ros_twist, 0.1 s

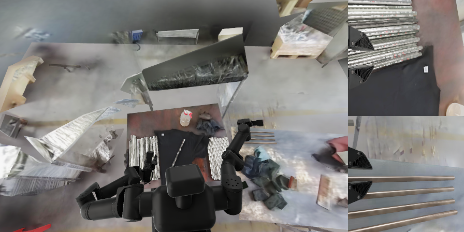R 472 -645 45, 4 -50 -86, -99 8 -10, 22. L 291 192 85, 60 -9 -79, -18 -98 -3, 28. Camera 61 35 1336, 42 -2 -91, -6 -100 0

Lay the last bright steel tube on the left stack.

right_twist: {linear: {x: 0.005, y: -0.002, z: 0.101}, angular: {x: 0.00, y: 0.00, z: 0.00}}
right_gripper: {position: 0.028}
left_twist: {linear: {x: -0.011, y: -0.242, z: -0.019}, angular: {x: -0.13, y: 0.02, z: -0.41}}
left_gripper: {position: 0.027}
